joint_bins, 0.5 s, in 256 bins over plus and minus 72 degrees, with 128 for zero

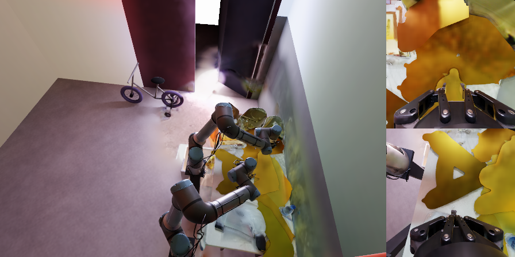R joints 130 -73 95 -111 -90 116, 357 167 155, -2 -2 -100, 97 25 -3, 0. L joints 99 -63 98 -125 -90 88, 582 540 59, 0 0 -100, 98 20 0, 41. Camera 102 -463 1626, -9 58 -81, 99 16 0

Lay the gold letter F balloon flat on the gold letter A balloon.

138 147 114 122 128 138 0 128 128 128 128 128 128 118
